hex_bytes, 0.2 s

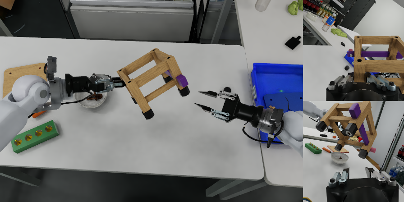R 157 713 372, -88 18 43, 37 -27 89, 40. L -74 676 414, 95 23 21, 31 -63 -71, 24. Camera 896, 0 89 45, 100 0 0

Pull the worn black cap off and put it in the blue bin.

7C680A69174D8FB93C84882A83991F80D89470DFFF
